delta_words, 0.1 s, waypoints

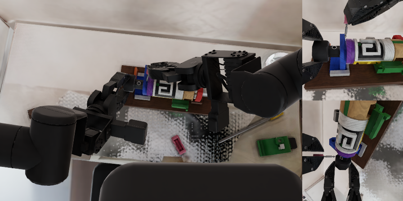R 2 722 229, -67 69 29, -72 -49 -50, 10. L -70 788 212, 33 68 65, -8 71 -70, 44. Camera 855, 0 98 21, 100 0 0

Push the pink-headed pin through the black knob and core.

R left 3 up 2 near 1 tipaway 9 ccw 10 tipleft 1 close 10 L left 1 near 1 tipaway 0 close 44
